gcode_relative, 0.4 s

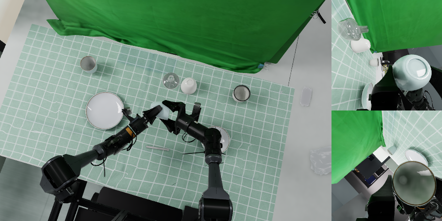R 410 -23 200, 30 89 -34, -68 -5 -73, 72. L 405 5 201, 81 -58 1, -5 -6 100, 67. Camera 209 -82 1299, 18 5 -98, 27 -96 0

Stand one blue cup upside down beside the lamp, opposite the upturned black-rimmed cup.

T1 G91 G1 X0.0 Y0.0 Z0.0 A0.0 B0.0 C0.0 S38.1
T2 G91 G1 X0.0 Y0.0 Z0.0 A-0.1 B-0.1 C-0.1 S26.6
